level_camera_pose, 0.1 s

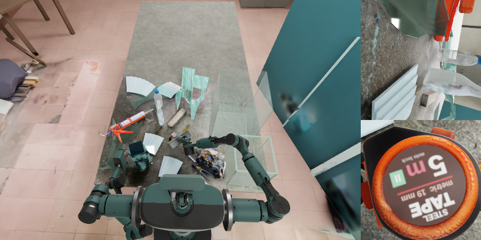R -57 1264 627, -28 86 42, 79 -4 61, 67. L -399 1258 543, 6 38 92, 0 -93 38, 86. Camera 1357, -1 85 53, 100 1 0
R486816407472586542579496561067 L400815386506538592500407538086

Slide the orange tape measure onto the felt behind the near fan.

R478816405469586540578499562027
